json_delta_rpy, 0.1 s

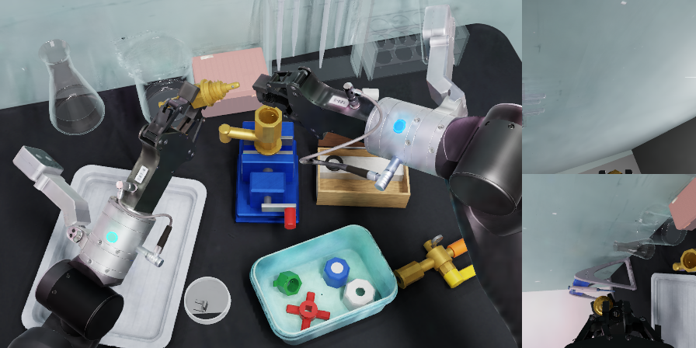R 547 -21 289, 67 66 -32, -11 -34 -93, 16. L 562 64 274, 64 -59 49, -33 37 87, 24. Camera 98 59 852, 52 -8 -85, -15 -99 0

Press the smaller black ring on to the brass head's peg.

{"right": {"position": {"x": 1.3, "y": 2.4, "z": 1.3}, "rotation": {"roll": 0.2, "pitch": 0.0, "yaw": -0.5}, "grip": 0.00}, "left": {"grip": 0.15}}
